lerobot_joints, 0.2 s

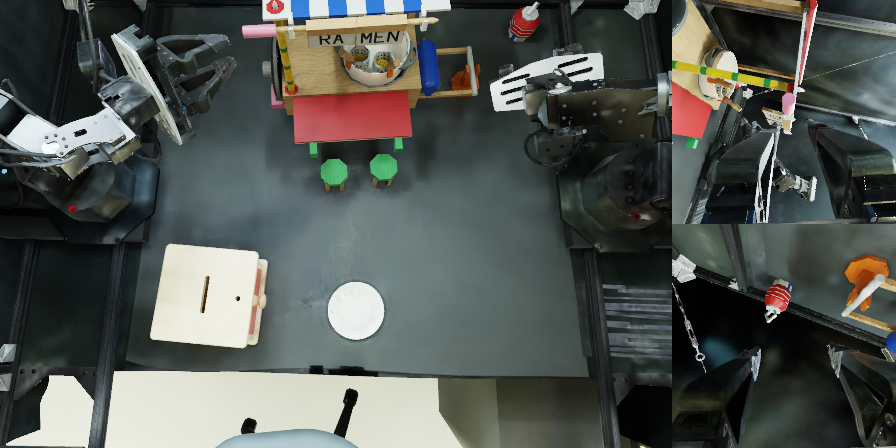R joints -9 -16 48 -48 74 -93, 187 -283 165, 69 -20 -69, -12 92 -38, 59. L joints -27 -36 49 83 73 159, 88 175 329, 73 -65 -19, 26 2 96, 23. Camera -239 26 818, 22 1 -97, 2 -100 -1
{"right_j1.pos": -8.8, "right_j2.pos": -16.4, "right_j3.pos": 47.6, "right_j4.pos": -47.8, "right_j5.pos": 73.8, "right_j6.pos": -92.7, "right_grip.pos": 99, "left_j1.pos": -26.9, "left_j2.pos": -36.3, "left_j3.pos": 49.5, "left_j4.pos": 82.9, "left_j5.pos": 73.0, "left_j6.pos": 158.5, "left_grip.pos": 38}

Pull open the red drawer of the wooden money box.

{"right_j1.pos": -13.1, "right_j2.pos": -16.8, "right_j3.pos": 46.7, "right_j4.pos": -43.3, "right_j5.pos": 72.0, "right_j6.pos": -88.1, "right_grip.pos": 100, "left_j1.pos": -26.9, "left_j2.pos": -36.3, "left_j3.pos": 49.5, "left_j4.pos": 82.9, "left_j5.pos": 73.0, "left_j6.pos": 158.5, "left_grip.pos": 37}
